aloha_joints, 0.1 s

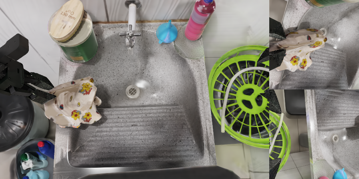R joints 1 -63 3 -103 -3 14 79, 374 -353 105, 3 47 -88, 100 -8 -1, 95. L joints -41 72 -57 -106 33 36 -61, 355 259 74, -12 -55 -83, -93 -24 29, 24. Camera 153 11 822, 27 -1 -96, -2 -100 0
[-0.713, 1.256, -1.000, -1.852, 0.572, 0.632, -1.069, 0.25, 0.019, -1.107, 0.054, -1.803, -0.051, 0.248, 1.377, 1.00]

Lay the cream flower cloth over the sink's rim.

[-0.727, 1.239, -1.017, -1.776, 0.528, 0.609, -1.132, 0.00, 0.019, -1.107, 0.054, -1.803, -0.051, 0.248, 1.377, 1.00]
